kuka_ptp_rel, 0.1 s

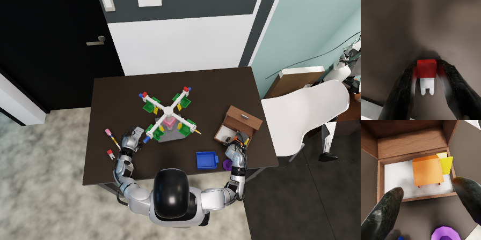R joints -16 -35 -18 -2 78 62 -57, 313 -333 95, 56 -38 -74, -57 -82 0, 70. L joints -54 44 -42 38 -20 61 -39, 353 211 15, 26 -14 -95, -46 -89 1, 24. Camera -102 -7 1198, 45 -2 -89, -4 -100 1

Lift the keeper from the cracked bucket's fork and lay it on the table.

R: PTP_REL {A1 -0.49, A2 -0.37, A3 1.08, A4 2.12, A5 -2.21, A6 -1.31, A7 2.84}
R: GRIP(71.4)
L: PTP_REL {A1 0.03, A2 0.12, A3 0.03, A4 -0.26, A5 -0.02, A6 0.22, A7 0.08}
L: GRIP(42.6)
